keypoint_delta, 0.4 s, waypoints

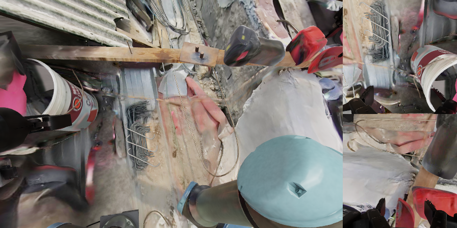R 499 288 354, 10 99 7, -29 -4 96, 65. L -286 370 131, -8 89 46, -99 -2 -13, 88. Camera 887, 5 92 39, 100 -6 0

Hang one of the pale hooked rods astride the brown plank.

R360558440519499522470502486
